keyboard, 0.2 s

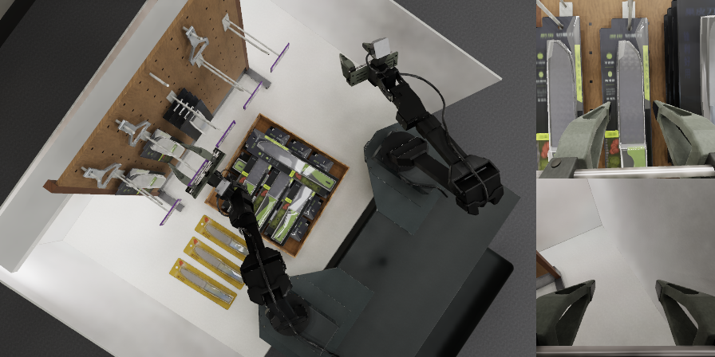R 249 1164 421, -41 56 72, 89 9 44, 69. L -235 1096 115, -74 -43 51, 57 -1 82, 53. Camera 1436, 0 100 5, 100 0 0

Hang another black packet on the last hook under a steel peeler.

L> d13 f12 w3 k2 l3
